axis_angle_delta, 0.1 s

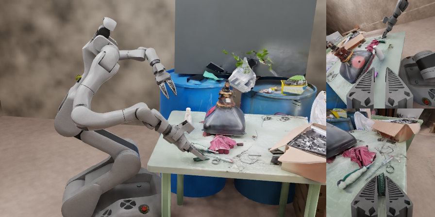R 433 -384 22, 74 4 -67, 5 -100 0, 27. L 378 143 181, 29 -70 -65, -93 -6 -36, 42. Base. Camera -9 -1832 827, 16 93 -34, 99 -17 0

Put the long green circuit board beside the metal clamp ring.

right position: -0.1 0.0 -0.1; gripper: 4.4
left position: 0.0 0.0 0.0; rotation: 0.58 0.77 -0.26 0.1; gripper: 4.4
